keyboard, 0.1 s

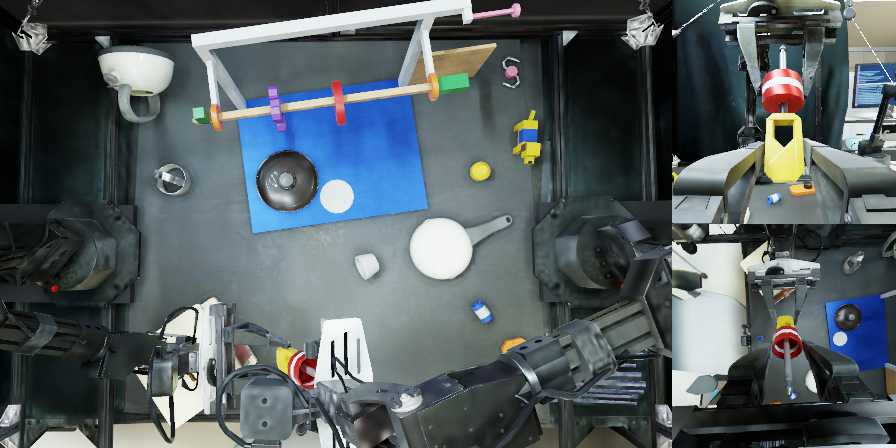R -35 566 -147, -47 88 -3, -1 3 100, 42. L -79 626 -149, 94 -34 0, 1 1 -100, 32. Camera 870, -1 100 6, 100 1 0

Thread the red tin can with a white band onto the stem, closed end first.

R> f1 x12 L> x12
